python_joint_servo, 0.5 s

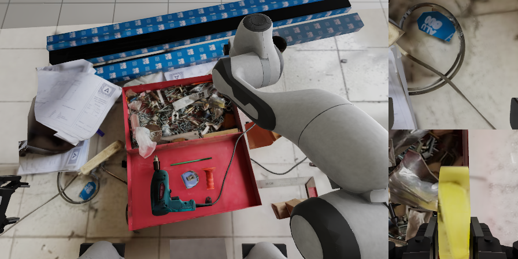R joints 1 29 12 -95 -8 123 -38, 666 -195 186, 0 -1 -100, 15 -99 1, 21. L joints -24 -74 44 -159 42 91 42, 234 464 294, -1 0 -100, -99 11 1, 83. Camera 279 -41 927, 27 0 -96, 0 -100 0
right.servo_j([0.013, 0.514, 0.206, -1.654, -0.133, 2.152, -0.667])
right.gripper.move(0.021)
left.servo_j([-0.410, -1.289, 0.766, -2.784, 0.726, 1.586, 0.726])
left.gripper.move(0.083)

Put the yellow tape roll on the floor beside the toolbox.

right.servo_j([0.009, 0.500, 0.208, -1.673, -0.121, 2.157, -0.671])
right.gripper.move(0.000)
left.gripper.move(0.084)
